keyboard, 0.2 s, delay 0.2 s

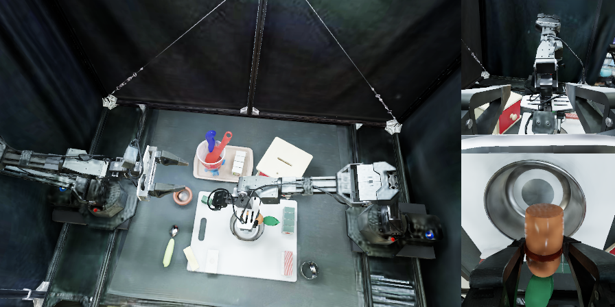R 90 972 236, 18 97 -17, 21 13 97, 38. L -119 751 302, 100 -2 -6, -6 -8 -99, 63. Camera 1056, 1 90 44, 100 -1 0

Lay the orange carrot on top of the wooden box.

R> d12 r14 w23 i1 j1 x15
